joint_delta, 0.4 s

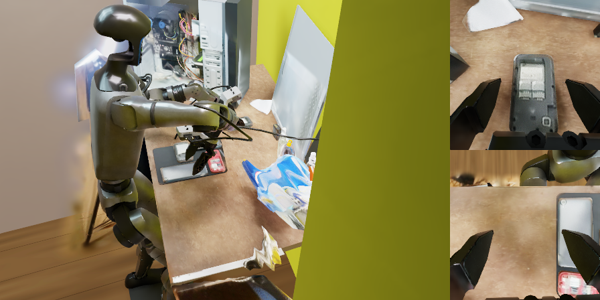R joints -101 -55 113 0 27 -46 80, 149 -131 109, -58 -10 -81, 3 99 -15, 80. L joints -44 20 -6 14 -37 56 30, 402 145 31, 72 3 -69, 4 -100 -1, 77. Camera -72 -1047 917, 26 73 -63, 94 -34 -1

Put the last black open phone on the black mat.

R500500500500500500500501 L513493478553525435470500
